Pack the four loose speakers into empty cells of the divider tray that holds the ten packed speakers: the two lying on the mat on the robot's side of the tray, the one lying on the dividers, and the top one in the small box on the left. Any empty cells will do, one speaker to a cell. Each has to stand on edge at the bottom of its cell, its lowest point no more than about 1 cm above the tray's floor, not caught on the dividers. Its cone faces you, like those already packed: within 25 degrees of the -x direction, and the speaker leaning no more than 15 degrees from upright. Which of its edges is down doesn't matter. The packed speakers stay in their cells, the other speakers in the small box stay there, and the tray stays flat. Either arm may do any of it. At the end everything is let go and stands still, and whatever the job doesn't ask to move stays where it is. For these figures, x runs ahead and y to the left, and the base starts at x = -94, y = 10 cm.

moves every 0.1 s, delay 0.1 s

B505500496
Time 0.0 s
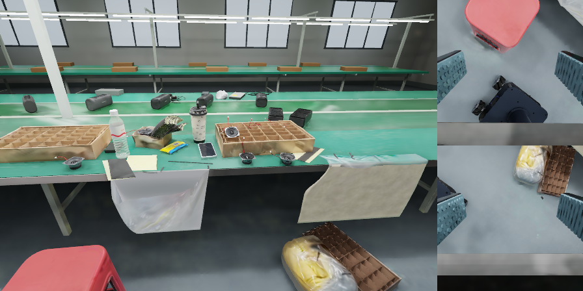C526 R625578314498595531578482560086 L377579313499596528576482563086 E500526

B510501495
B515501494
B518501493
B519501492
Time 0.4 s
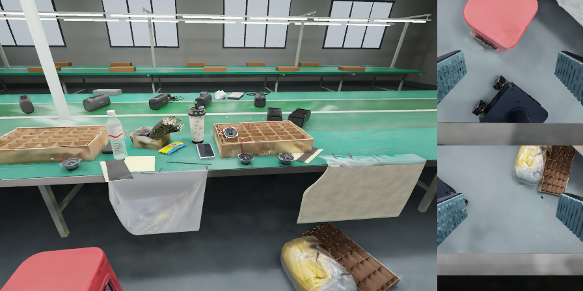C526 R624576313498595531579482559085 L377576315499596528576482562086 E500526

B519501492
B518502492
B518502492
B518502492
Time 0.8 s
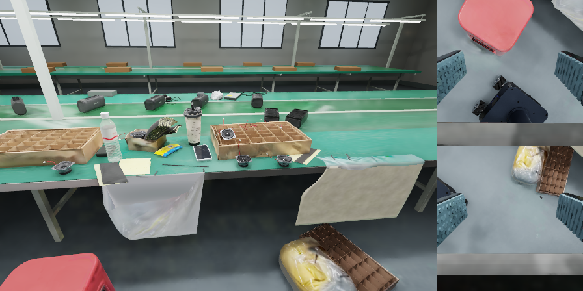C526 R627575316498595531579482559085 L379575318499596528577482562086 E500526

B518502492
B519502492
B519502492
B519501492
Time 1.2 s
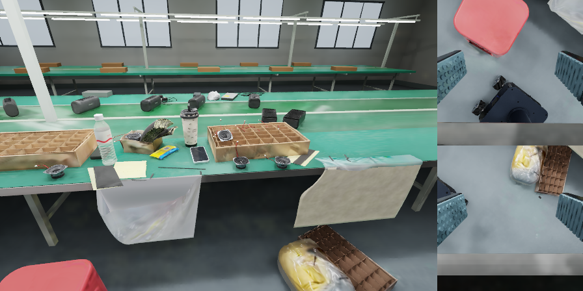C525 R626576318498595531578482560085 L378577316499596528576482563086 E500526

B519501492
B518501492
B518501492
B518501492
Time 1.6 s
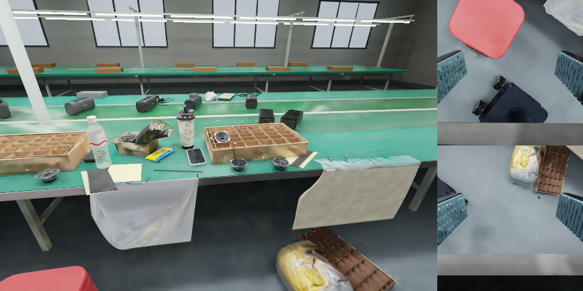C526 R623579312498595531578482559085 L375580313499596528576482562086 E500526

B518501492
B519501492
B519501492
B519501492
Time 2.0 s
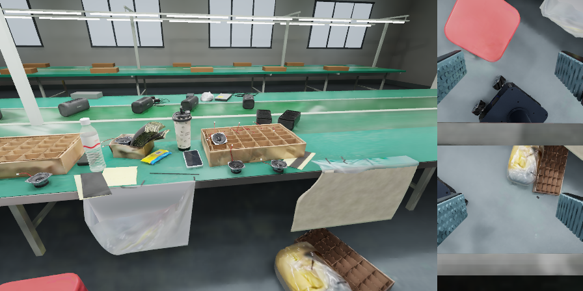C526 R625574314498595531578482560085 L377575314499596528576482563086 E500526

B519501492
B518501492
B518501492
B518501492
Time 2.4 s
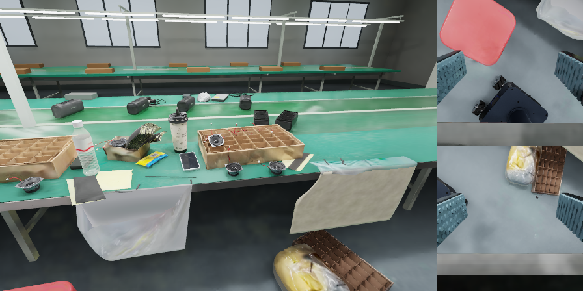C525 R626579311498595531578482560085 L378580311499596528576482562086 E500526

B518501492
B519501492
B519501492
B519501492
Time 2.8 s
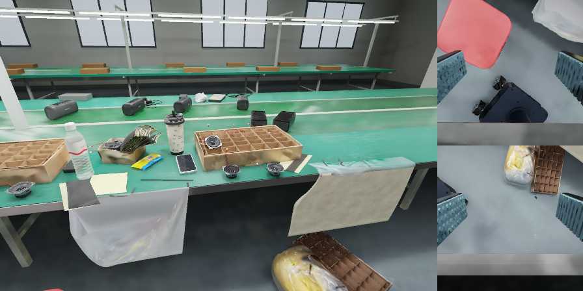C526 R624577314498595531578482560085 L376578314499596528576482563086 E500526

B519500492
B518500492
B518500492
B518500492
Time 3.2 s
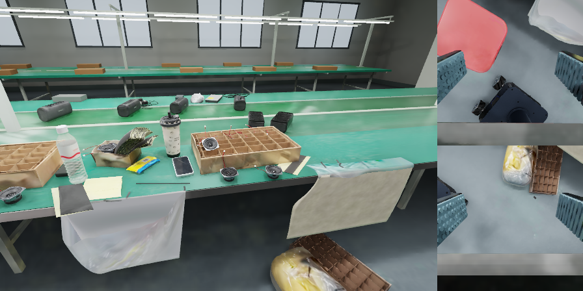C526 R620578318498595531579482559085 L372579318499596528576482562086 E500526

B518500492
B519500492
B519500492
B519500492
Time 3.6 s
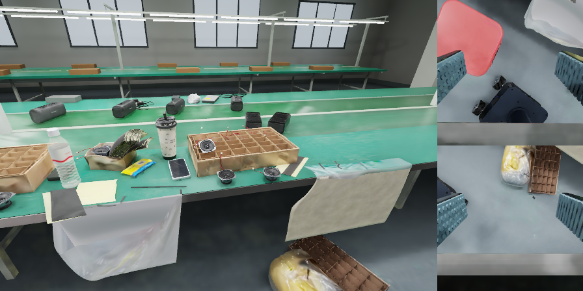C525 R621579317498595531578482560085 L374580315499596528576482563086 E500526

B519500492
B518500492
B518500492
B518500492
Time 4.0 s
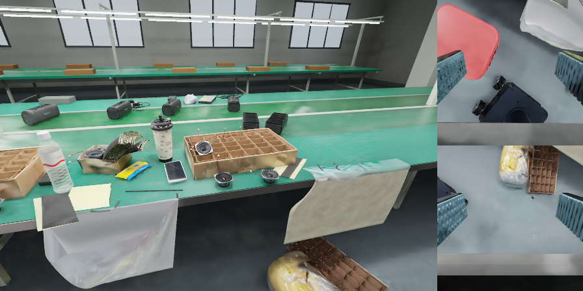C525 R625579312498595531579482559085 L377580314499596528577482562086 E500526

B519500492
B519500492
B519500492
B519500492
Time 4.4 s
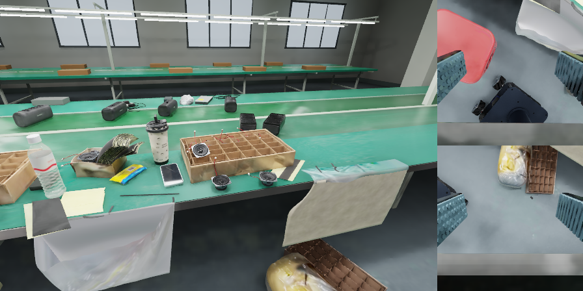C526 R623580317498595531579482559085 L375581319499596528577482562086 E500526

B519501492
B518501492
B518501493
B518500492
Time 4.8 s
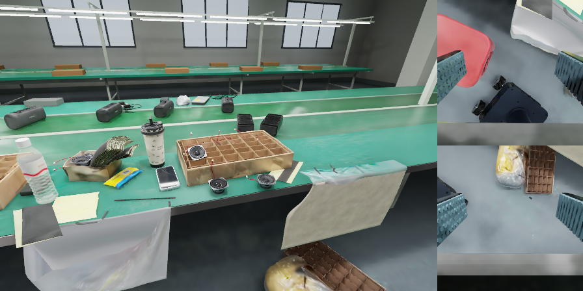C526 R624576315498595531578482560085 L376577315499596528576482562086 E500526

B519500492
B519500492
B519500492
B519500492
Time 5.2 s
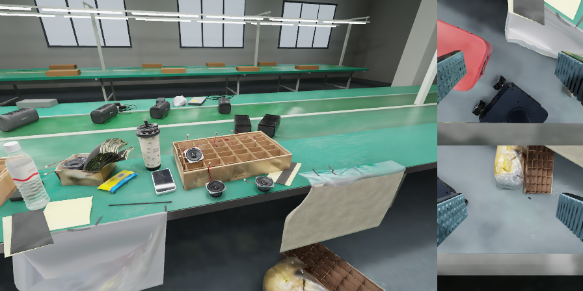C526 R625576315498595531579482559085 L377577317499596528576482562086 E500526

B519500492
B519500492
B518500492
B518500492
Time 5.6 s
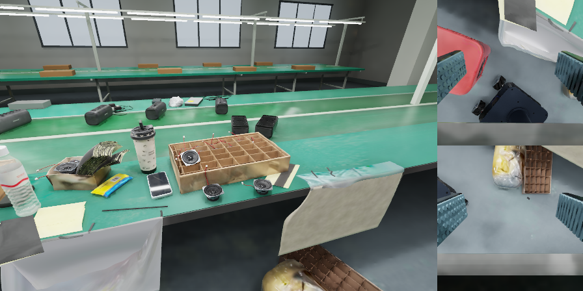C525 R626576315498595531578482560085 L378577314499596528576482563086 E500526

B518500492
B519500492
B519500492
B519500492
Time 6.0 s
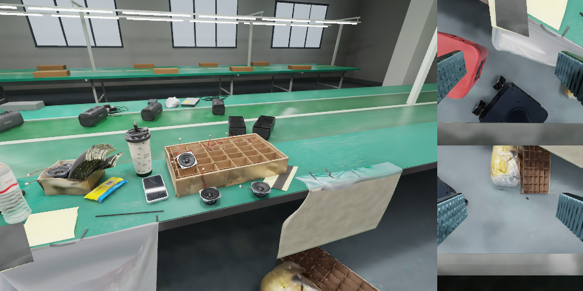C526 R627577316498595531579482559085 L379578318499596528577482562086 E500526

B519500492
B519501492
B519501492
B519501492
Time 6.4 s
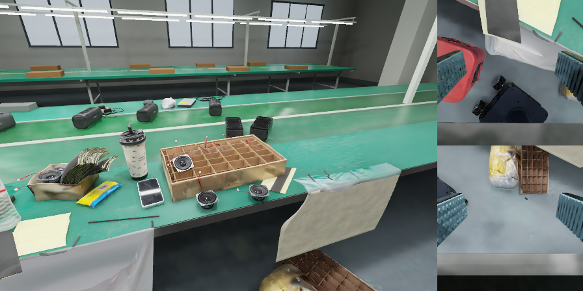C526 R624578315498595531578482560085 L377578315499596528576482563086 E500526

B518500492
B518500492
B518500492
B519500492
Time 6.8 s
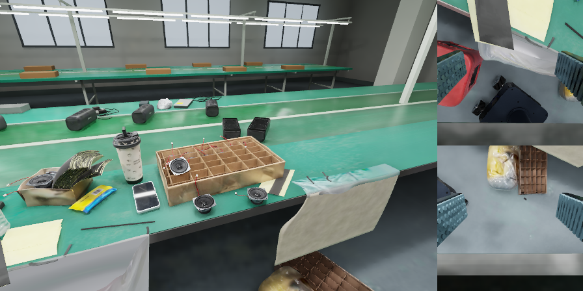C525 R625577309498595531579482559085 L377577310499596528576482562086 E500526

B519500493
B519500492
B519500492
B518500492
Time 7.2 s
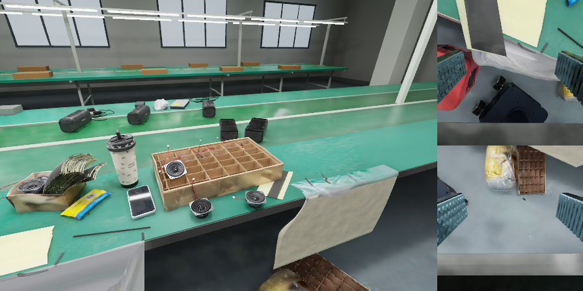C526 R626578318498595531578482560085 L379579318499596528576482562086 E500526

B518500492
B518500492
B519500492
B519501492
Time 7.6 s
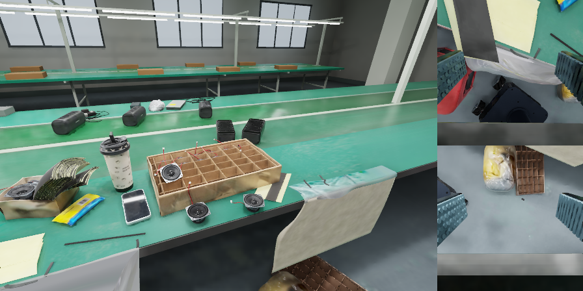C525 R625578314498595531578482560085 L377579314499596528576482562086 E500526

B519501492
B519501492
B519500492
B519500492
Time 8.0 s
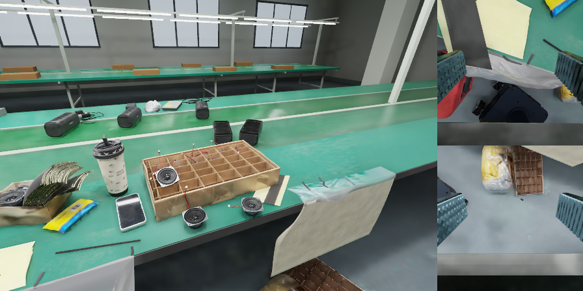C525 R625578314498595531579482559085 L377579315499596528576482562086 E500526

B519500492
B518500492
B518500492
B518500492
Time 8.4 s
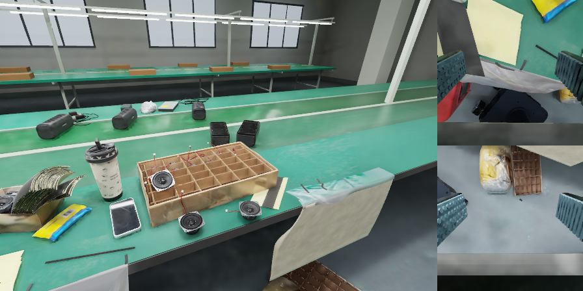C526 R626578314498595531578482560085 L378579314499596528576482562086 E500526

B519500492
B519500492
B519500492
B519501493
